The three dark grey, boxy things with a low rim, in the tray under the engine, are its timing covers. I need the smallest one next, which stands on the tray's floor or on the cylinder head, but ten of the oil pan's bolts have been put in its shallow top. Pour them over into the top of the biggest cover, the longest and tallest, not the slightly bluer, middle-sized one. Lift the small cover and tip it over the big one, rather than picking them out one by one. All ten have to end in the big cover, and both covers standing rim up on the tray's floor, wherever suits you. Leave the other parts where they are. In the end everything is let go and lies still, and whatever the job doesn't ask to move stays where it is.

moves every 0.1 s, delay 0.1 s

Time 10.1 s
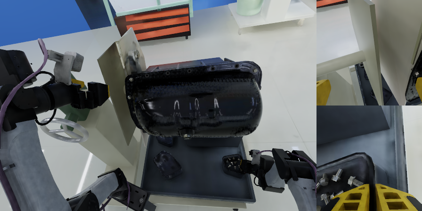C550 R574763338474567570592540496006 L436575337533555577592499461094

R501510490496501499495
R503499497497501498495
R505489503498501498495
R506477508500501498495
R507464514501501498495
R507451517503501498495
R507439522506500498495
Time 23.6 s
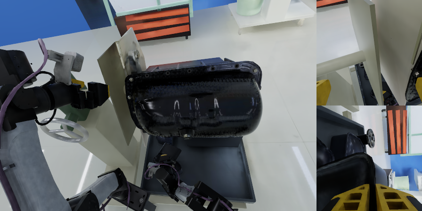C550 R459730344480527594509405530006 L436575337533555577592499461094

R497491495511499494495
R496493494511498494495
R496494493511498494495
R497494495509499496495
R499494497506500498495
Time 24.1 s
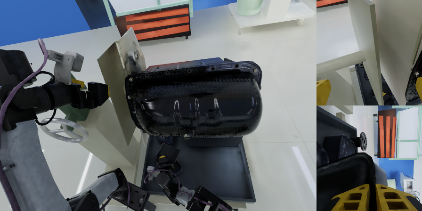C550 R457729341478518596501402519006 L436575337533555577592499461094

R500493500504501499495
R500492501504501500495
R500492501503501501495
R501494501
R501496500
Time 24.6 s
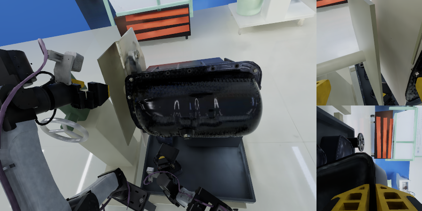C550 R457729341478516596500401516006 L436575337533555577592499461094

R501496500
R501496500
R501496500
R501496500
R501496500
R501497500
R501498500
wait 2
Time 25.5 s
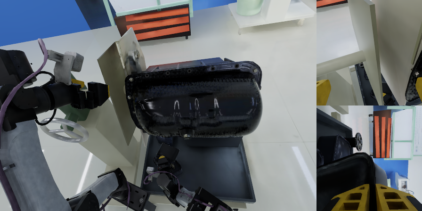C550 R457728341478514597501401515006 L436575337533555577592499461094

hold
hold
R503484508498501504495
R505467516497502508495
R511461519490502511495
R512448525486502517495
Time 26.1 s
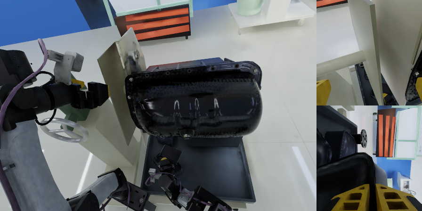C550 R461731339480520596498402520006 L436575337533555577592499461094

R513444528484503521495
R514451525484502523495
R516468517481501522495
R521486509478500520495
R524497504476499518495
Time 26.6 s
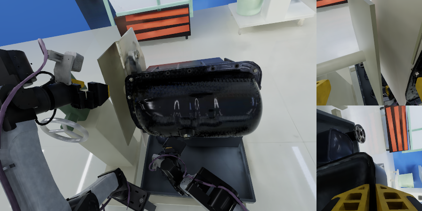C550 R469716348479533592519409537006 L436575337533555577592499461094

R525497503476500518495
R524494504476500519495
R522489505477500520495
R521488504478500521495
R522490501477500521495
